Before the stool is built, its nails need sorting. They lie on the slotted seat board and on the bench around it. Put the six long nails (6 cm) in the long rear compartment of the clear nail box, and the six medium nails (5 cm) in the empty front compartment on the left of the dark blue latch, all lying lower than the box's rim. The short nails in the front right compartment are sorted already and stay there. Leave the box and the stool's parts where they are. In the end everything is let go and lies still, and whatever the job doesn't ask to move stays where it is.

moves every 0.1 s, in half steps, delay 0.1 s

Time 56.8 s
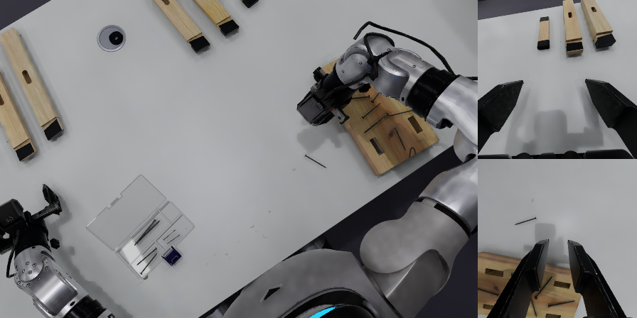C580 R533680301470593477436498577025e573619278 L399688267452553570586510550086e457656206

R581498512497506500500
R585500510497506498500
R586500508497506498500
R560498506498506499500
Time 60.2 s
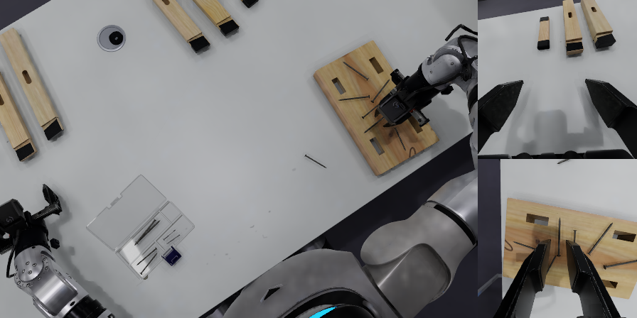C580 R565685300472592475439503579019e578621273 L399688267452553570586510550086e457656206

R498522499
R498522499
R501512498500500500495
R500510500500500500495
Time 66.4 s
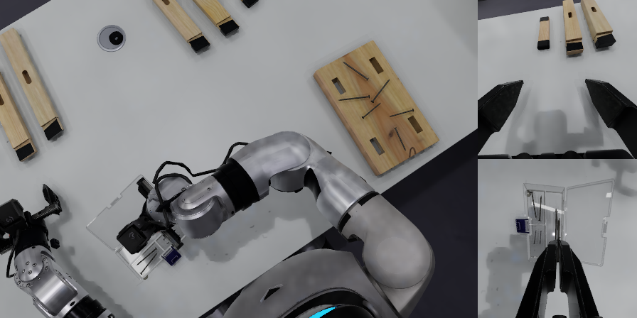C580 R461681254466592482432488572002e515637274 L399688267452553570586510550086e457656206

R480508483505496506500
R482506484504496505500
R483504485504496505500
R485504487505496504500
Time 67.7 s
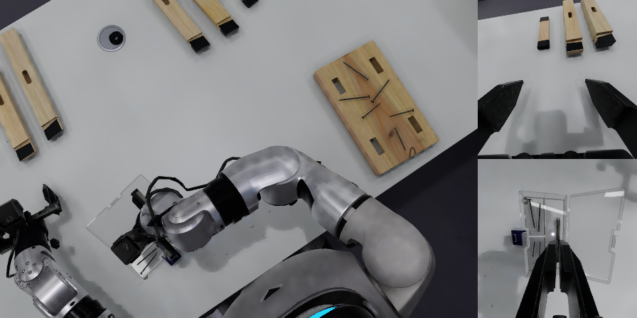C580 R458685250465592484431486572002e512639270 L399688267452553570586510550086e457656206

R495496496
R497498500
R498498499
hold
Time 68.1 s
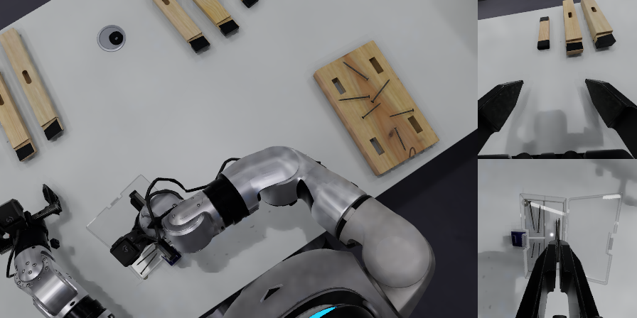C580 R457684250464592484431485571002e512639269 L399688267452553570586510550086e457656206

hold
R500508500
R499516502
R499528502
R502538501
R500530500
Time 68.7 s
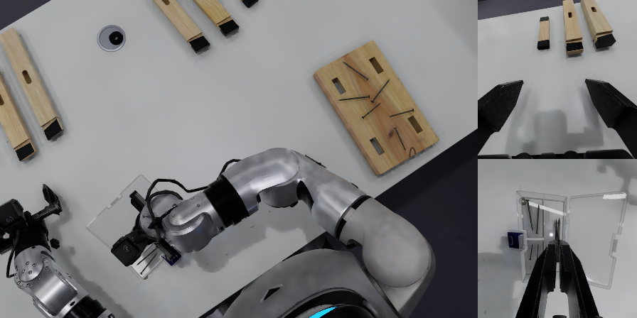C580 R457687250463592484431485570002e513640269 L399688267452553570586510550086e457656206

R500518500
R500508500501500498514
R503504500501500498507
R506476502
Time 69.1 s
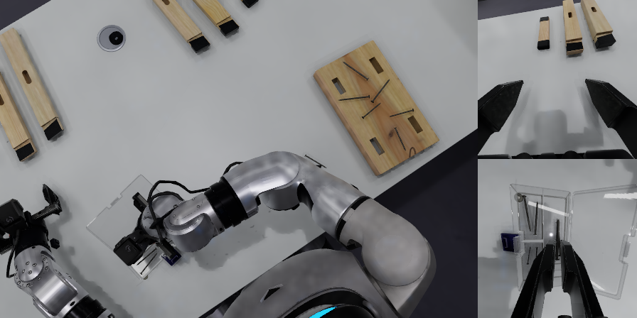C580 R457690250463592484431484570008e513641268 L399688267452553570586510550086e457656206

R509448504
R521446522496504499500
R534462542493510500500
R540478557492512501519
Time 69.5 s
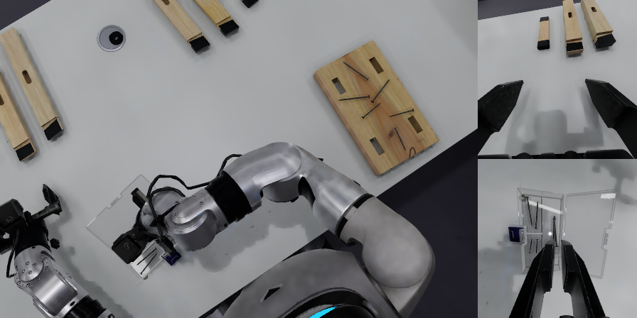C580 R459683253463592486431483571007e514638272 L399688267452553570586510550086e457656206

R542484555492510501519
R544490555490510500510
R543490553492508501500
R544490552490508503500
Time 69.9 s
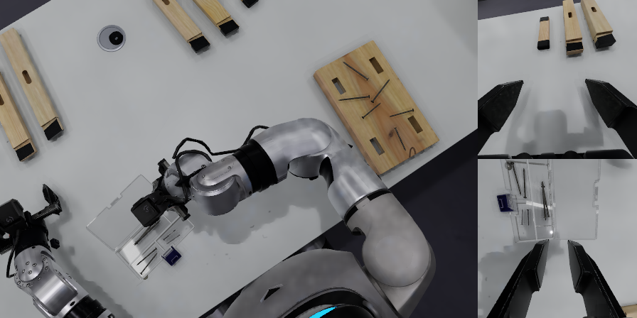C580 R467681266462592487438485577025e524637279 L399688267452553570586510550086e457656206

R544490552490510503500
R547490551490510503500
R548490550492510504500
R551490549492510504500
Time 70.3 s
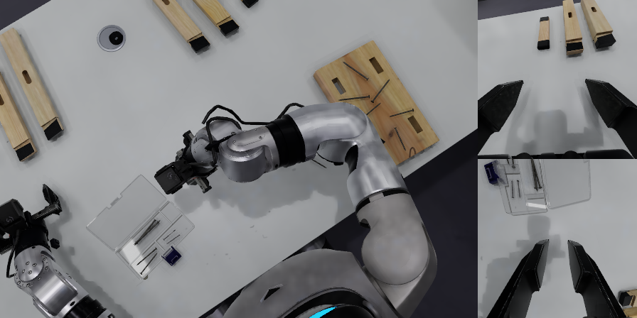C580 R476680277461591487443488582025e535636284 L399688267452553570586510550086e457656206

R551490549492510504500
R552490548492510504500
R553492546492512504500
R557492544492512504500
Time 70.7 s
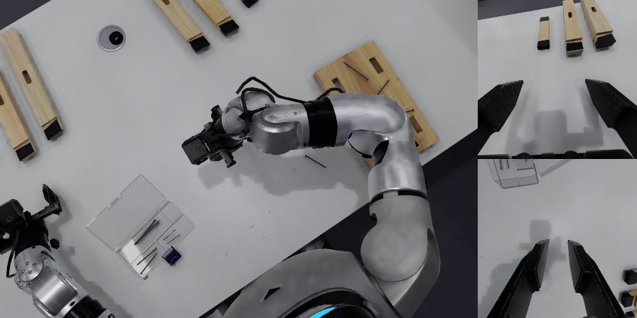C580 R486680287460591488450489586025e547634286 L399688267452553570586510550086e457656206

R557492544494512505500
R560492543494512505500
R561492545494512505500
R563492543494514505500
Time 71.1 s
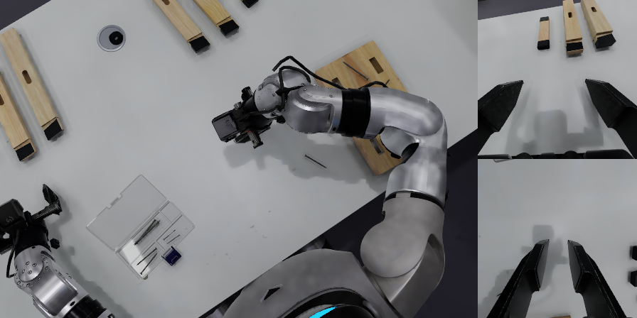C580 R498680295458590488457492590025e558632284 L399688267452553570586510550086e457656206

R564492541494514505500
R566492538495514504500
R569492538495514504500
R570494536494514505500
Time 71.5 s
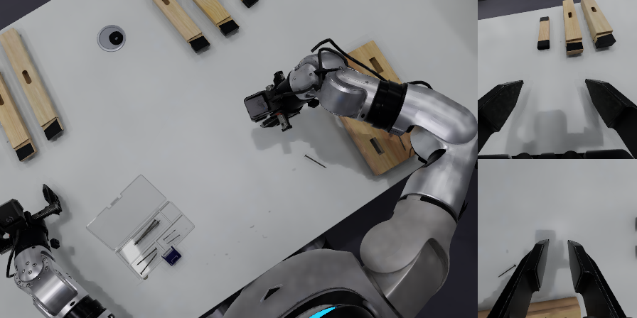C580 R510680301457589489464495593025e567629281 L399688267452553570586510550086e457656206

R571494535495514506500
R573492533495514506500
R574492531496514505500
R575492530496514505500
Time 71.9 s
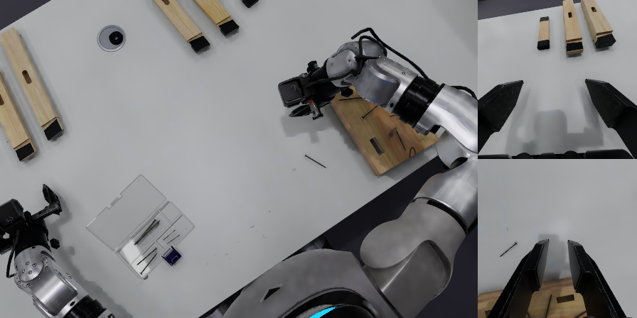C580 R524681306455589489471498596025e573626277 L399688267452553570586510550086e457656206

R577494526496516505500
R578494525496516505500
R580494523499516504500
R553492519500510503500
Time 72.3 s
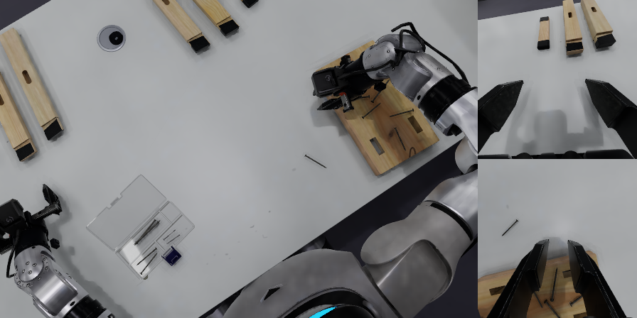C580 R537682309454588489478501598025e577624274 L399688267452553570586510550086e457656206

R550492516500510503500
R551494515500510503500
R557496514499512502500
R538492513500508503500
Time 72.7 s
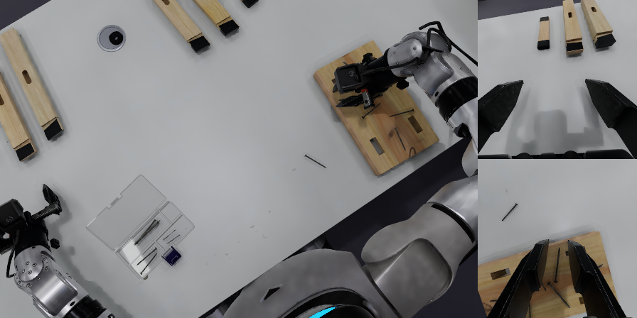C580 R546682310452587490482502598025e578624273 L399688267452553570586510550086e457656206

R533492512500508503500
R531496508499508502500
R534498507500508500500
R530498507500508500500
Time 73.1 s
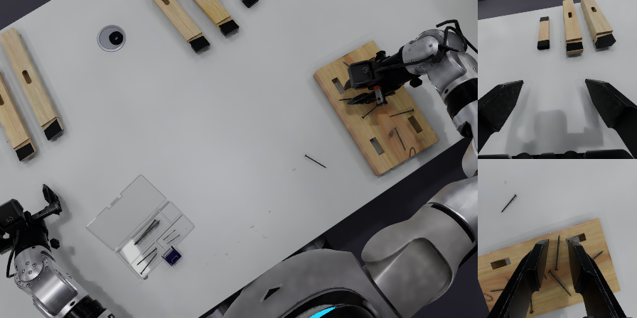C580 R550682311451587491484502599025e579625273 L399688267452553570586510550086e457656206

R528498506500508500500
R528496506500508500500
R528496506500508500500
R525498506500508500500
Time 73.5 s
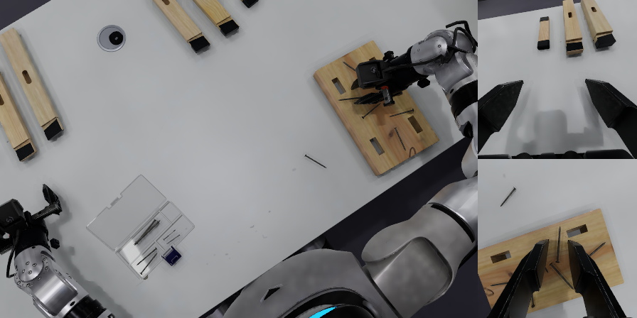C580 R554683312451587491486502599025e579625272 L399688267452553570586510550086e457656206

R521496505500506500500
R516496505
R512494504
R511494505
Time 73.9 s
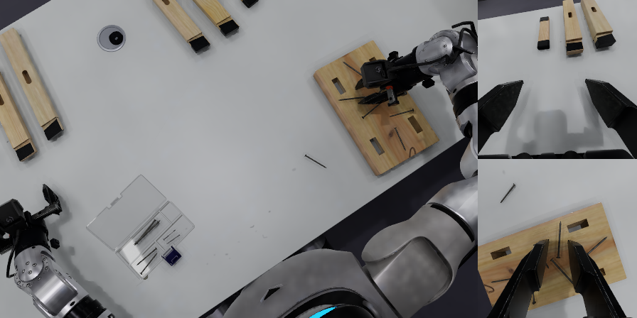C580 R555683312451587491487503599025e579626272 L399688267452553570586510550086e457656206

R511494505
R511494505
R508494503
R506496502
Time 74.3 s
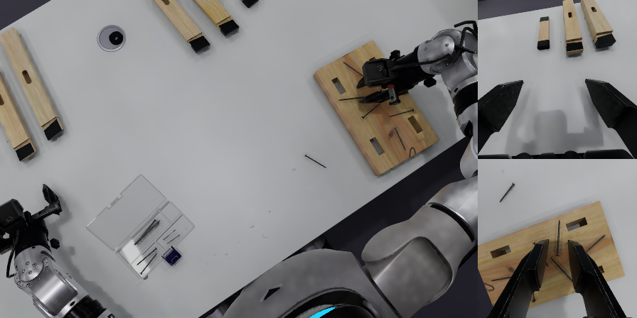C580 R556683312451587492488502599025e579626272 L399688267452553570586510550086e457656206

hold
hold
hold
hold
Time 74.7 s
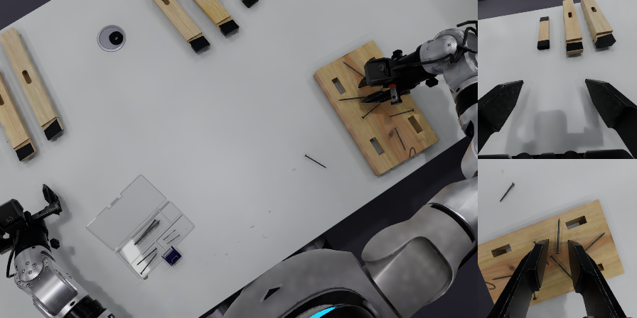C580 R556682312451587492489502599025e579626272 L399688267452553570586510550086e457656206

R494510498500502500494
R488522496500504500494
R489528495499504502491
R495528494497502500494
R502528494
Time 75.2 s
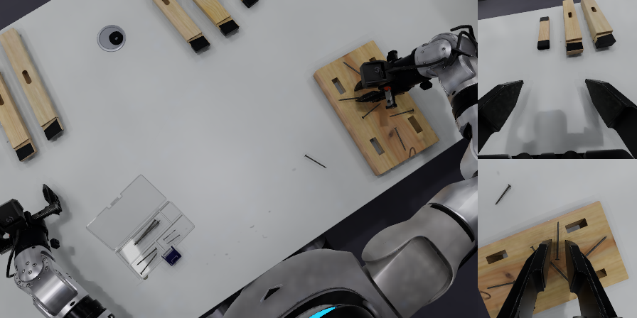C580 R555685312450586493491502600016e579627272 L399688267452553570586510550086e457656206

R504526498
R503518500500500497495
R504510498500500497495
R504508495500498497493
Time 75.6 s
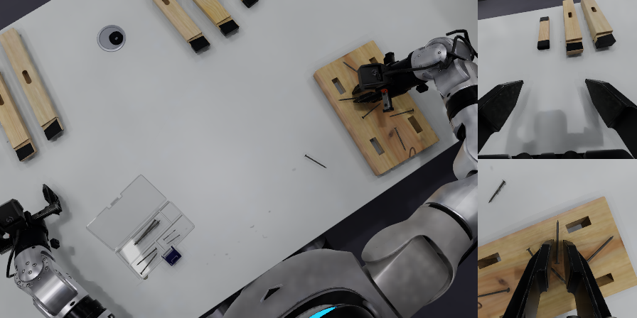C580 R555687312449586494491502600011e578629273 L399688267452553570586510550086e457656206

R502508494500498497494
R502510494498500496495
R502510494
R505508494
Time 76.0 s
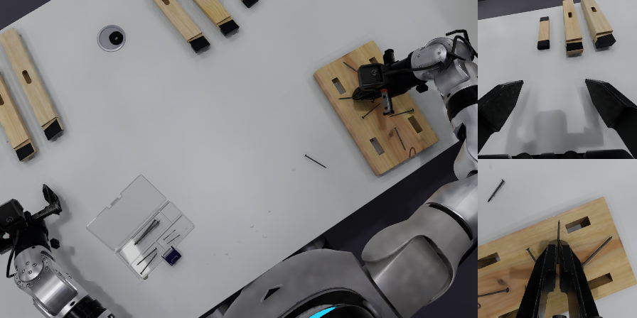C580 R555687313449586494491501600002e578629272 L399688267452553570586510550086e457656206

R505508494
R502508494
R492468484498500499504
R482426474
R471434479496498505500
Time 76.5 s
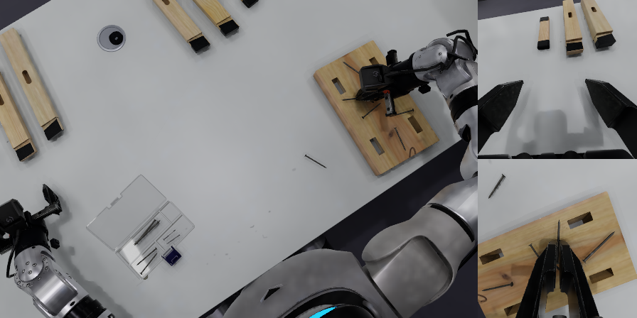C580 R557686310454589493492503600002e579626272 L399688267452553570586510550086e457656206

R459454502503498512500
R474482508502500511500
R487484508504500508500
R490486510505500506500
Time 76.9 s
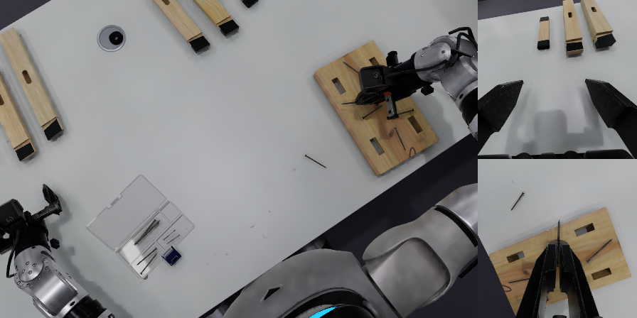C580 R554680308453588491491505599002e581619270 L399688267452553570586510550086e457656206

R492486511506500505500
R493488510
R495492506
R496494502
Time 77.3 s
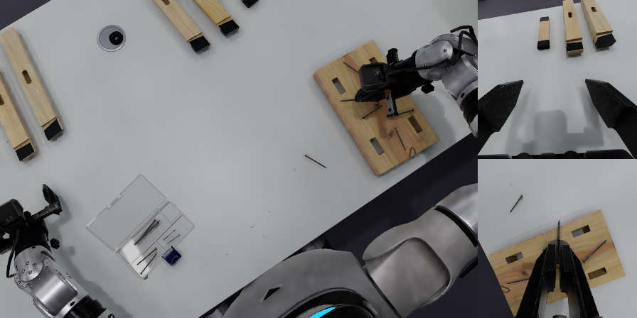C580 R553679309451587493491503600002e581619270 L399688267452553570586510550086e457656206

hold
hold
hold
hold
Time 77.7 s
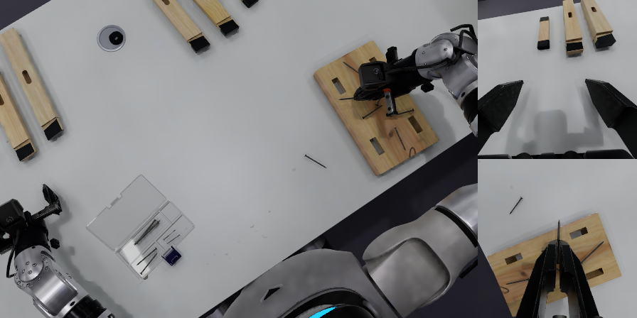C580 R553678309451587494491502600002e581618270 L399688267452553570586510550086e457656206

R472500497500496500500
R444496496500490500500
R425496490500488500500
R427502484500488497500
R428504480500488497500
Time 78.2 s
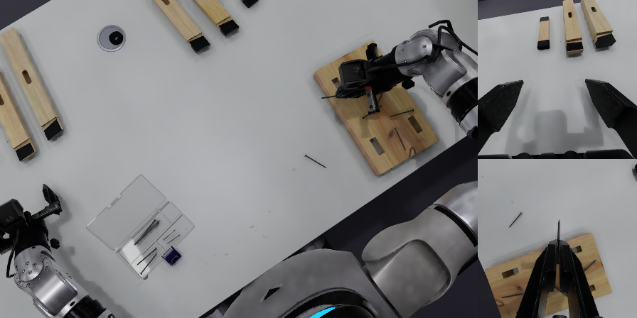C580 R542677309449586493486500599002e580619272 L399688267452553570586510550086e457656206

R428504480501486498500
R429504478501486498500
R429504478502486497500
R429502475502486497500
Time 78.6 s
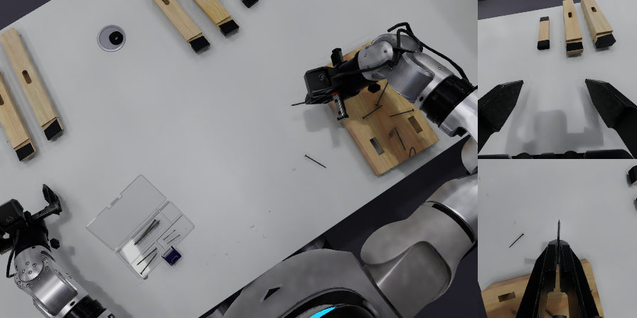C580 R528676306449585489478499597002e577622275 L399688267452553570586510550086e457656206

R430502474502486497500
R430502471504486498500
R431504469504486498500
R430504467504486498500
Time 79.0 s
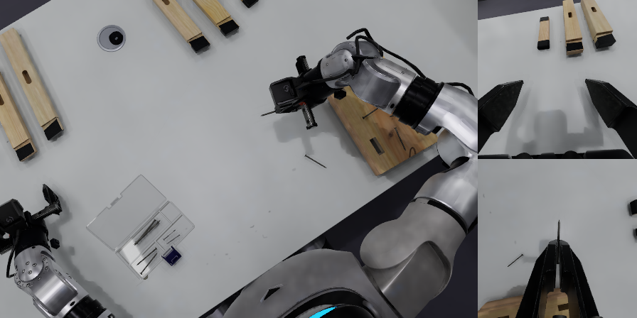C580 R515676302449585486469497595002e571626279 L399688267452553570586510550086e457656206

R430502467504486498500
R433502463506486499500
R434502462506484499500
R433502459506484499500
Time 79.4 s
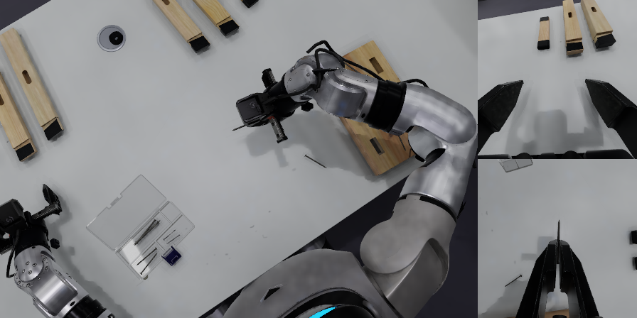C580 R502676296450585483461496592002e564630282 L399688267452553570586510550086e457656206

R433502459507484497500
R437502457507486497500
R439502455507484500500
R438502453507484500500
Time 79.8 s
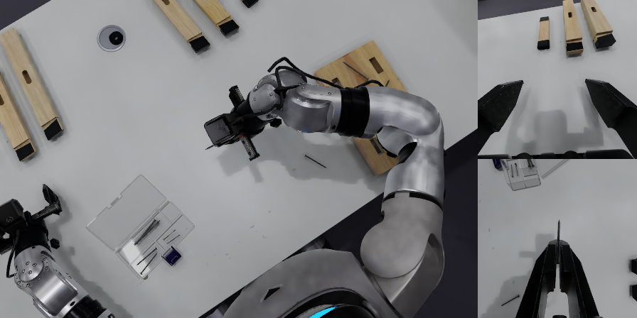C580 R490676288452585480453494588002e554633285 L399688267452553570586510550086e457656206

R438502450507484500500
R439502448507486500500
R443502449509486501500
R444502447509486501500
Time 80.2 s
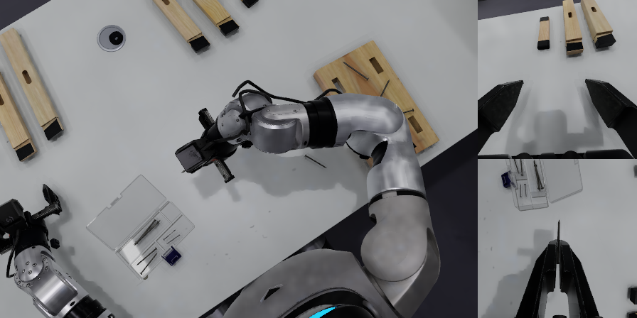C580 R480677278453585477445493583002e544635285 L399688267452553570586510550086e457656206

R446502446509486501500
R447502444509486501500
R448502445509486501500
R450502444508486503500
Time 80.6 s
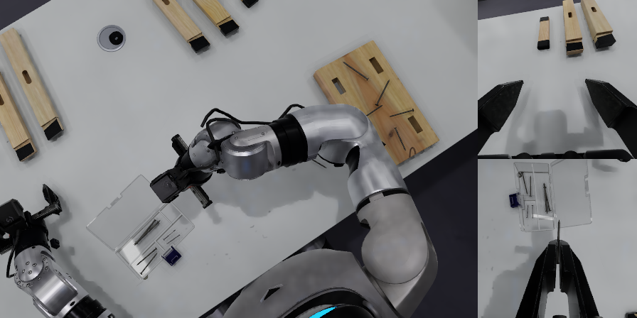C580 R470677268455585475438491578002e533637283 L399688267452553570586510550086e457656206

R451502442508486503500
R468500462508490503500
R472504467509492501500
R473506466508492503500
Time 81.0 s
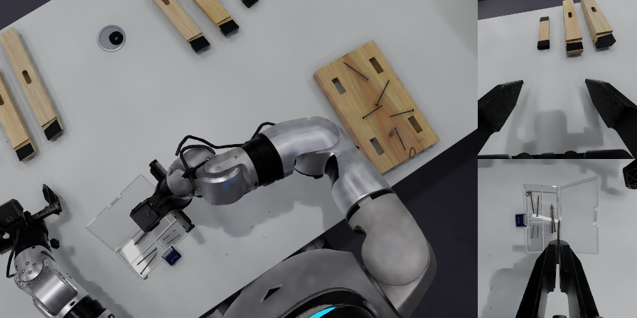C580 R464678259456586473434489574002e524638279 L399688267452553570586510550086e457656206

R469508460508490503500
R478504476508492503500
R481506481505492504500
R484508481505492504500
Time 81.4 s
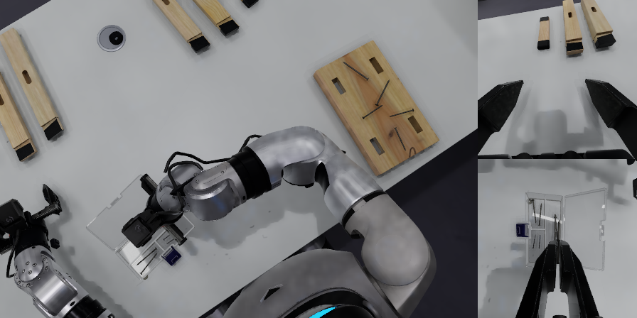C580 R460681254457586473431488572002e520639276 L399688267452553570586510550086e457656206

R484508481505492504500
R487508481505494504500
R489508482505494504500e491512486
R489508485505494504500
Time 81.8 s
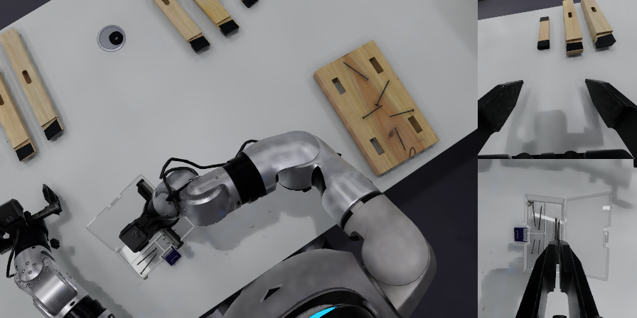C580 R459683252457586473430488571002e519640275 L399688267452553570586510550086e457656206

R487506483505494504500
R487504483505494504500
R491500486505494504500
R493496490505494504500
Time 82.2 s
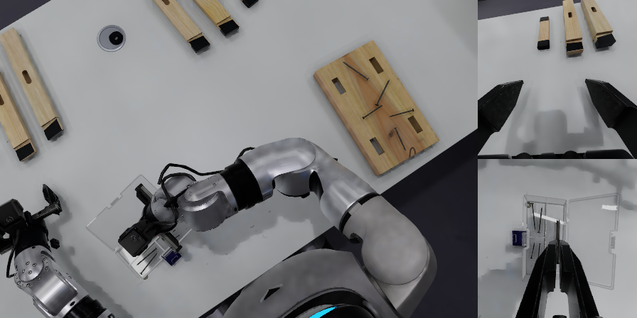C580 R458685251457586473430487570002e518642273 L399688267452553570586510550086e457656206

R494496491502494504500
R494494491502494504500
R493494490502494504500
R494494491503496502500
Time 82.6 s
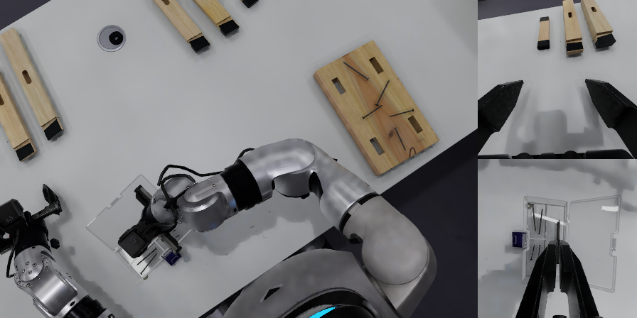C580 R458685250457586473429487570002e518642273 L399688267452553570586510550086e457656206

R496494492
R498496496
R500498497
hold
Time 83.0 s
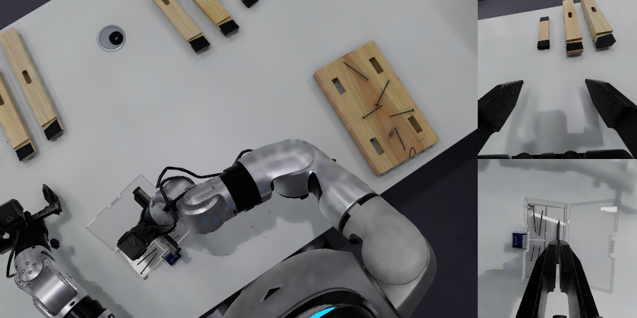C580 R457685250457586473429486569002e518642273 L399688267452553570586510550086e457656206

hold
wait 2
R500508500
R500516500
R499528502
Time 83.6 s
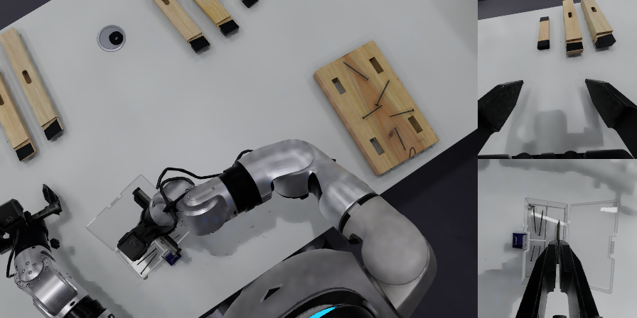C580 R457685249457586473428485568002e518642272 L399688267452553570586510550086e457656206

R499538502
R499530502
R500518500
R502508501500500500514
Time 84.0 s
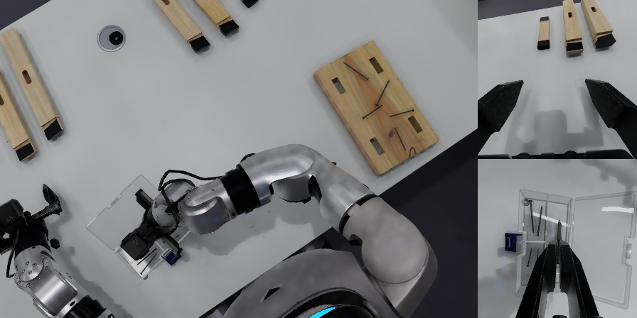C580 R457690249456586473428485568002e518644271 L399688267452553570586510550086e457656206

R501504498500500500507
R506476502
R511450505
R529446518496510499500
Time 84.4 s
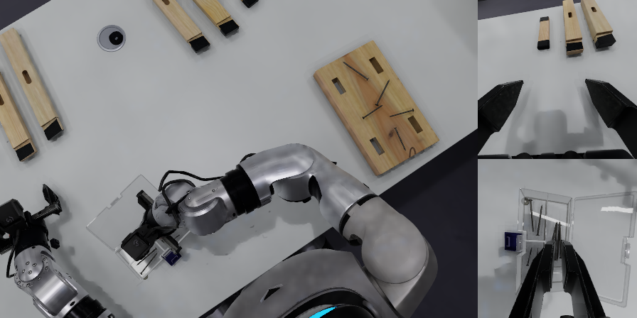C580 R457688250456586474428484568007e519644272 L399688267452553570586510550086e457656206

R545460533493522500500
R557476541491532499519
R558480542493534500519
R559486541493534500510
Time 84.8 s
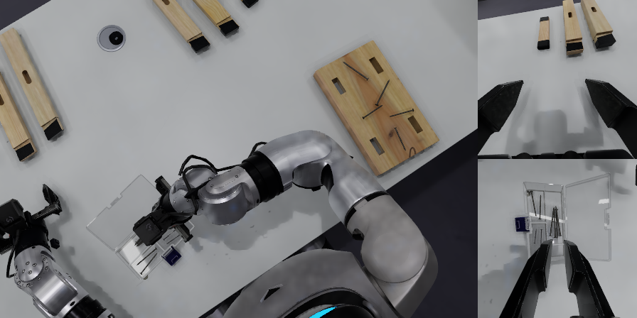C580 R465682256454586478438486577020e525644276 L399688267452553570586510550086e457656206

R561488542494534501500
R564490541494536501500
R565490543494536501500
R567492541494536501500
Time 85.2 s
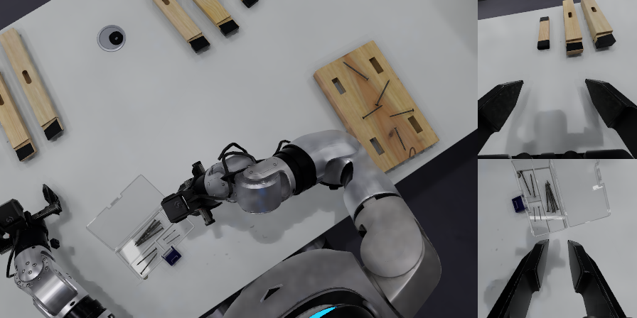C580 R476681263450586486456489589025e535647278 L399688267452553570586510550086e457656206

R568492539494536501500
R570494529493536500500
R571494515488534499500
R572496513487534501500
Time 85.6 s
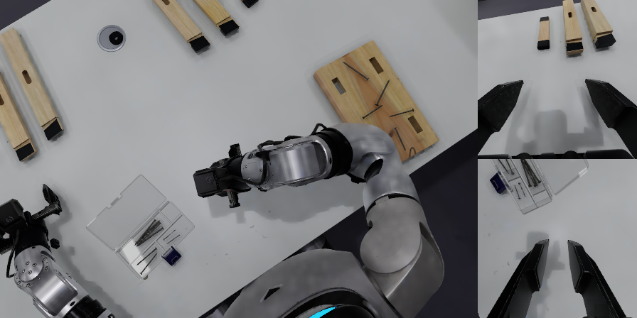C580 R489680272448585498478489597025e548647279 L399688267452553570586510550086e457656206

R573496518489534502500
R574496521492534501500
R571496522493534503500e586472481
R570496519493534503500e591458477
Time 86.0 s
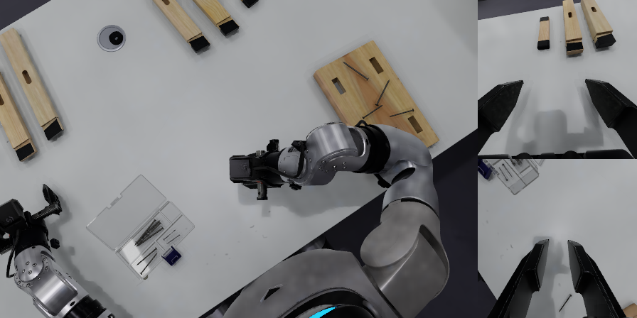C580 R502680276449586506500494600025e561647275 L399688267452553570586510550086e457656206

R570496516493536503500
R565496510491536506500
R569496513492536504500
R570496516495534504500e570454442
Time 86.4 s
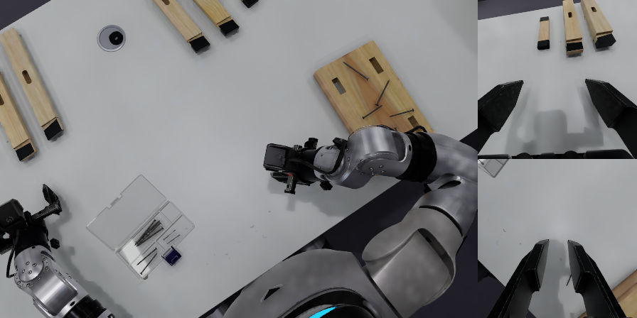C580 R516681279452587513522498597025e576640269 L399688267452553570586510550086e457656206

R571494522500534503500e562454439
R541492518502522504500
R533498516504520505500
R536508511500520503500
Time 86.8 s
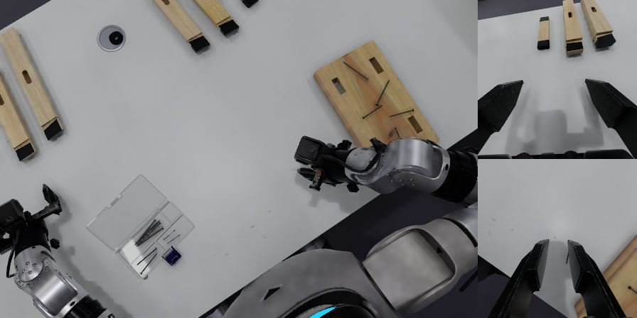C580 R527681281454587520540500592025e586635259 L399688267452553570586510550086e457656206

R547514507498520499500
R530506510501512498500
R522512504501508498500
R518518499498508499500
